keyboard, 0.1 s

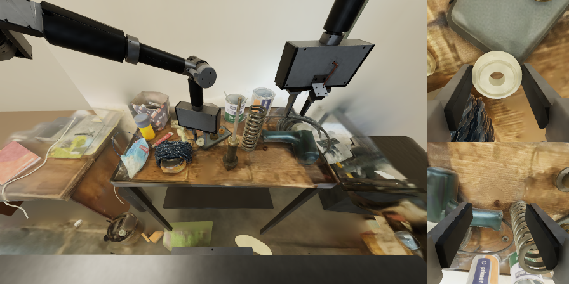R 227 239 330, 1 100 -1, -100 1 -8, 39. L -52 447 413, 0 100 -1, 95 0 -31, 35. Base. Head 0 48. Camera 496, 0 74 67, 100 0 0

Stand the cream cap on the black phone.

R> x1 L> d1 f1 w2 q6 x11
